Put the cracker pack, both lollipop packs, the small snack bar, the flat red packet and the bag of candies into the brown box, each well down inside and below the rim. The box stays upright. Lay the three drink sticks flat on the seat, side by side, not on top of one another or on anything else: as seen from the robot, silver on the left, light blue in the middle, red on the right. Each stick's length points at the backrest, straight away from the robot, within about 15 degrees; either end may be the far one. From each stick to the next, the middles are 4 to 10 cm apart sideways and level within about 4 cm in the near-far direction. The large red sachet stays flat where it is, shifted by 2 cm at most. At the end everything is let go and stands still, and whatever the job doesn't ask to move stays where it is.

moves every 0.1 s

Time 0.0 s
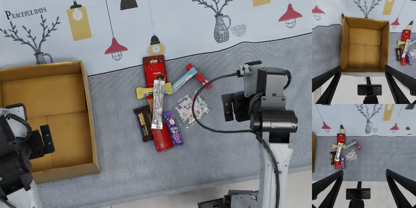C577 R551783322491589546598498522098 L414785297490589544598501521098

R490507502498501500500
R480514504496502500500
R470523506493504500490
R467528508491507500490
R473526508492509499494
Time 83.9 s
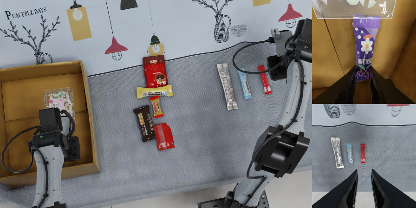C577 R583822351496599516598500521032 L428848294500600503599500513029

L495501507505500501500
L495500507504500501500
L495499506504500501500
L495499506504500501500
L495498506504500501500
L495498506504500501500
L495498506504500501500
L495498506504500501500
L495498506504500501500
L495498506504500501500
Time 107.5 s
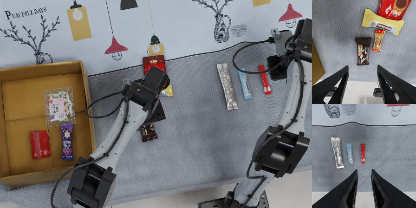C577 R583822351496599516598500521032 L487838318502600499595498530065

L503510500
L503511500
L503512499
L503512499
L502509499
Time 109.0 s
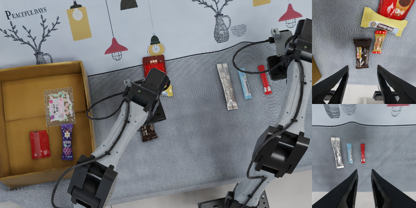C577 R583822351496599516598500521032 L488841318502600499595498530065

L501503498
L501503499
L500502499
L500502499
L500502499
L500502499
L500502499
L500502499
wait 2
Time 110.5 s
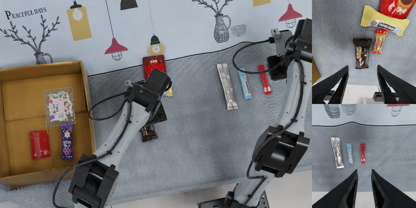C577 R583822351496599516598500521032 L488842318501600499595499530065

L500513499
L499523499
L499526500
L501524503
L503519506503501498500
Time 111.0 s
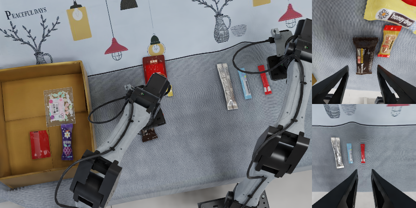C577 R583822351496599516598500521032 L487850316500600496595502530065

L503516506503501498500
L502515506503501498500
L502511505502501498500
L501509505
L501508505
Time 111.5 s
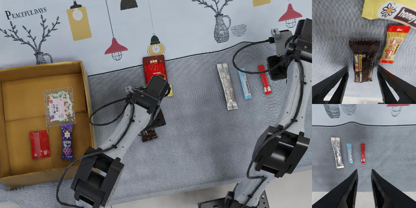C577 R583822351496599516598500521032 L487855317500600498595500530065

L501509503
L500510502
L500509502
L500506503
L500506502
L500506502
L500506502
L500506502
L500506502
L500506502
L500506502
L500506502501501499495
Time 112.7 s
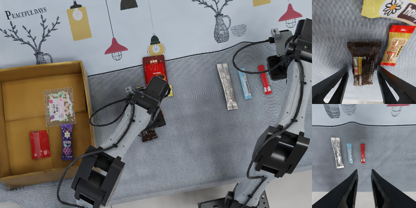C577 R583822351496599516598500521032 L487856317501600498595500530063

L500506502501501499495
L499506501500501500495
L498506501500501500495
L498506501500501500495
L498506501500501500495
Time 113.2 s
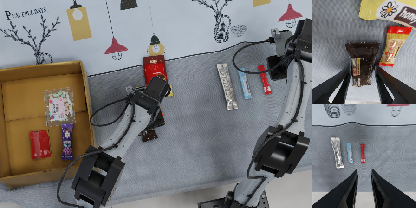C577 R583822351496599516598500521032 L488856317501600499595499530055

L498506500500501500495
L498506500500501500495
L498506500500501500495
L498506500500501500495
L499506500499501500495
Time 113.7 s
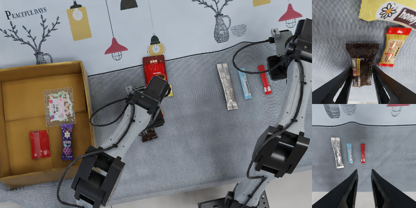C577 R583822351496599516598500521032 L488856317501600499595499530046

L499506500499501500495
L498506500499501500495
L499506500499501500495
L499506499499501500495
L498506499499501500495
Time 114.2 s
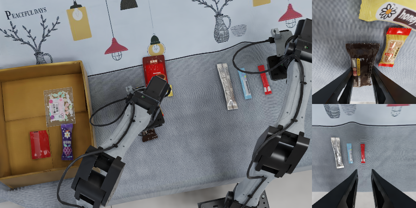C577 R583822351496599516598500521032 L488856317501600499595499530039

L499506499499501500495
L499506499499501500495
L498506499499501500495
L499506499499501500495
L499506499499501500508
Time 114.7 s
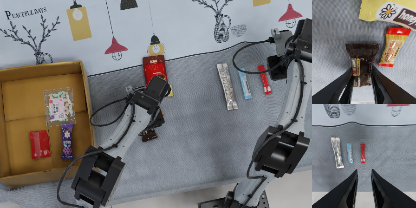C577 R583822351496599516598500521032 L488856317501600499595499530037

L499506499
L498506499
L499506499
L499506499
L499506499
L499506499
L499506499
L498493499
L499480499
L497460499500502500500
L496440501
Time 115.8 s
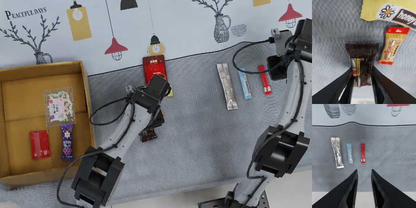C577 R583822351496599516598500521032 L488854317500600498595500530038

L489426502503503499500
L479417501504504500500
L465417497504506500500
L466437497503504500500
L457444496502504501500
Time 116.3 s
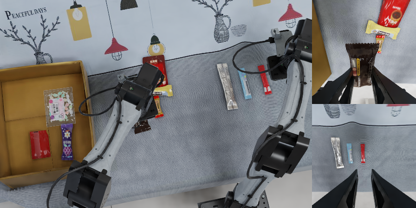C577 R583822351496599516598500521032 L482832320501600502596499528038

L456455496501505501500
L454456498503506501500
L451456500505506500500
L451459500506506500500
L452463501506507499500
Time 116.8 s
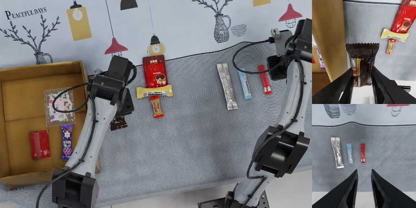C577 R583822351496599516598500521032 L465824321499600501597501526038

L452467501506507499500
L452471501506507499500
L452473501507507500500
L453475501507507500500
L453477501507508500500
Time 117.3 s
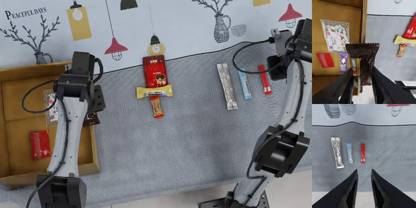C577 R583822351496599516598500521032 L446821323498600503597501524038

L453479501507508500500
L453480502507508500500
L454482504508507499500
L455483506509508499500
L456485509510508499500
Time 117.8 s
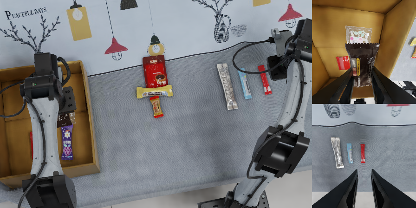C577 R583822351496599516598500521032 L426821322498600503598502521038

L458491512510508499500
L459497515511508500500
L460503517510508499500
L464515516509507499500
L469525515508507498500
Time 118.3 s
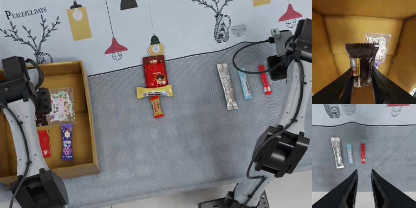C577 R583822351496599516598500521032 L410825323496600507598503518038

L475527513508506498500
L483528513507505498500
L489524513507504498500
L493520513507504498500
L495512512507503498500
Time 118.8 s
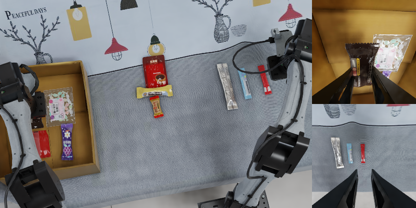C577 R583822351496599516598500521032 L405836324497600507599502515038

L495509511507503498500
L495508509507502498500
L496509508506502498500
L497508507506502498500
L497504508506502498500
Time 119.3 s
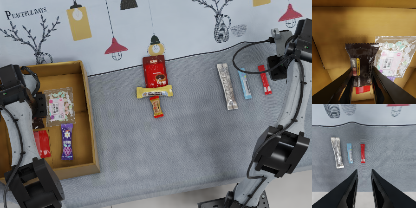C577 R583822351496599516598500521032 L405841325496600509599502514038

L497504507505502498500
L497504508505501498500
L497507507505501498500
L498506506505501497500
L498503505504501497500
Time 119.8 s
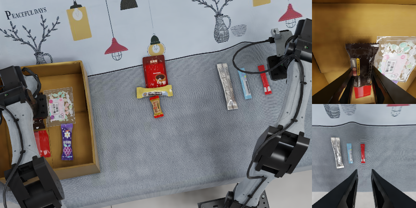C577 R583822351496599516598500521032 L405843325496600509599502514038

L497499506505501498500
L497498506505501498500
L497498506505501498500
L498498506504501498500
L498498505504501497500
L498498505504501497500
L498498505504501497500
L498498505504501498500
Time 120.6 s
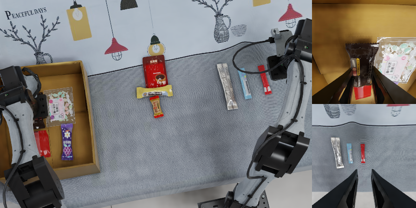C577 R583822351496599516598500521032 L404844325496599510599502514038

L498497505504501498500
L498497505504501498500
L498498505504502498500
L498498505504502498500
L498498504504501498500
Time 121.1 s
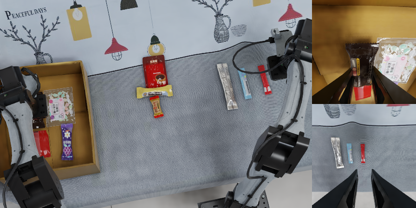C577 R583822351496599516598500521032 L404844326497599511599501514038

L498498504503501498500
L498498504503501499500
L498498503503501499500
L499498503503501499500
L498498503503501499500
L498498503503501499500
L498498503503501499500
L499498503503501499500
L499498503503501499500
L499498503
L499497503
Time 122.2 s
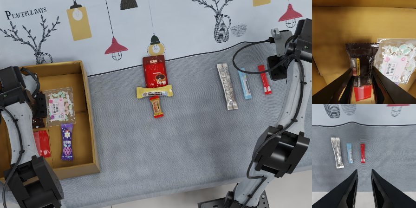C577 R583822351496599516598500521032 L404844326497599511599501513038

L499497503
L499496503502501499519
L499496503502501499519
L499493503502501499511
L499490503
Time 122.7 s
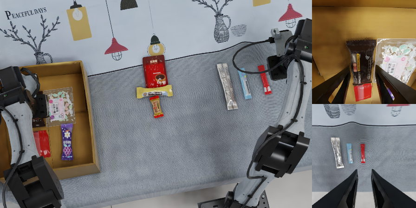C577 R583822351496599516598500521032 L404844326497599511599501513056

L499473503503501499500
L500456504504501499500
L510439504504501499500
L521429501503500499500
L535438496
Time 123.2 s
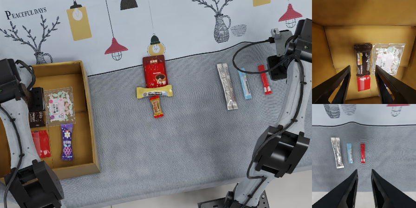C577 R583822351496599516598500521032 L404831329497599515599501513056

L545446494
L551455491499498498500
L534465492500497499500
L532470493501495500500
L535472493502495500500
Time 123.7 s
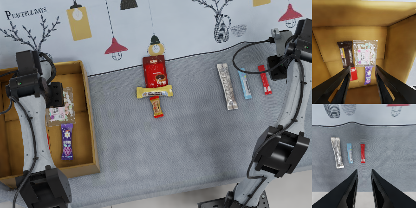C577 R583822351496599516598500521032 L420824329500599512599499512056

L543470496502495500500
L534471496503497501500
L533473496503496501500
L532476496503494501500
L538476497503494501500
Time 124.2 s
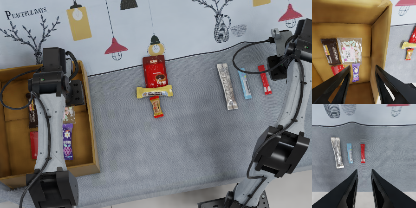C577 R583822351496599516598500521032 L435822330501600510599498514056

L531476497504496501500
L532477498504496501495
L532479497503495501495
L538479499503494500500
L530481498502496500500
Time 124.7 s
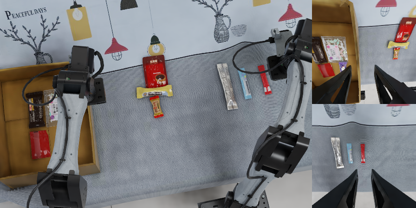C577 R583822351496599516598500521032 L451819330502599512599496514052

L530486498501495500500
L532491498499495500500
L539494499498495500500
L531495498499496501500
L530497497498496501500
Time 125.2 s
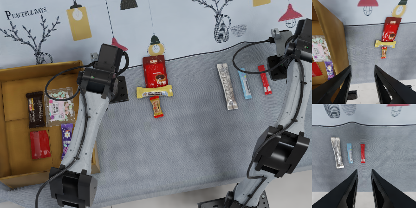C577 R583822351496599516598500521032 L465818331504599512599495515052

L530497497499495501500
L537498500499495500500
L529498498499496500500
L530501498499496500495
L531504498498495500495
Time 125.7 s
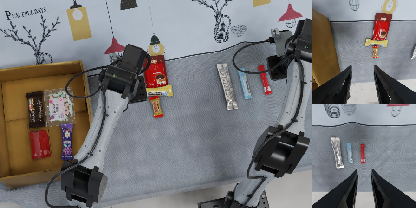C577 R583822351496599516598500521032 L478821332504599511598494518049

L538506500498495500500
L530504498498497500500
L526510496497497501500
L524514497496496501500
L527518499496496501500
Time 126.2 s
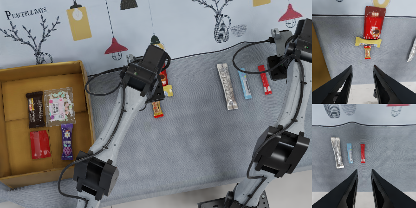C577 R583822351496599516598500521032 L490827333504600508598494520047

L523523497495496501500
L518522495495497501500
L512516497496497501500
L508510500498497500500
L507509500499498500500
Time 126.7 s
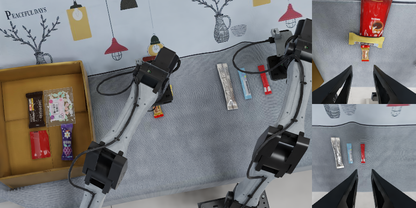C577 R583822351496599516598500521032 L494837331501600501597499523047

L507506501500499499500
L507507501500499499500
L507510499
L506510498
L505511497498499500500
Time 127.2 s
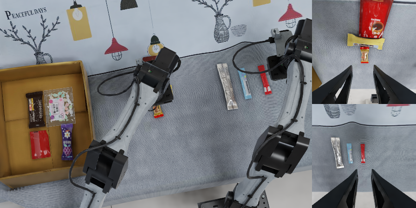C577 R583822351496599516598500521032 L494839332501600501597498523047

L505511498
L505512497497499501500
L505511497
L505508497
L505502497
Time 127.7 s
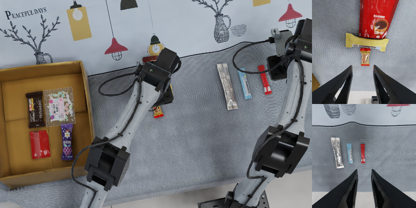C577 R583822351496599516598500521032 L494843332500600498597501524047

L506498498
L506497498
L506497498
L506497498
L506497498
L506497498
L505497498
L504497499
L503497499
L504497499
L503497499
L503497499
L503497499
L503497499
L503497499
L503497499
L503497499
L503497499
L503497499
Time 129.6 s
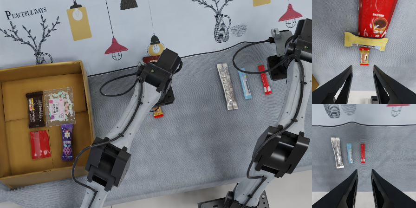C577 R583822351496599516598500521032 L495843332500600498597501524047

L502497500
L501497500
L501497500
L501498500
L502510499
L503520498
L503525497
L503523498
L504519502
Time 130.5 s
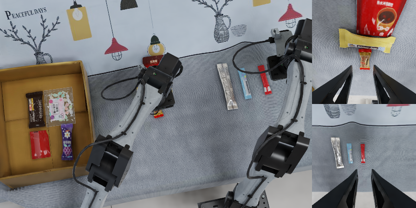C577 R583822351496599516598500521032 L495850330499600497597502524047

L504517503
L503516502
L502513501
L501513499
L501514498
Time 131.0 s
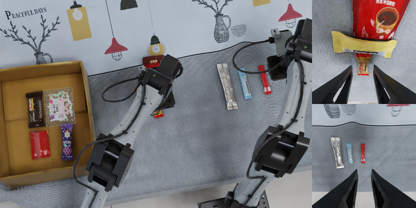C577 R583822351496599516598500521032 L496853331500600499597500524047

L501515498
L500516498
L501515498
L500512497
L500510497
